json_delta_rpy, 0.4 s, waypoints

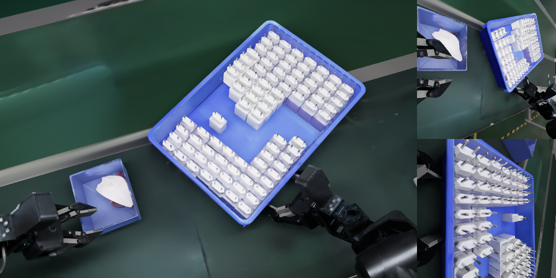R 313 -190 21, 64 37 -68, 49 -87 -1, 90. L 350 208 140, 3 -68 -73, -100 -5 0, 36. Camera 190 22 848, 33 -11 -94, -31 -95 0

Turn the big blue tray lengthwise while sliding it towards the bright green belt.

{"right": {"position": {"x": 40.0, "y": 14.3, "z": 7.9}, "rotation": {"roll": 0.6, "pitch": -1.9, "yaw": -2.9}, "grip": 0.83}}
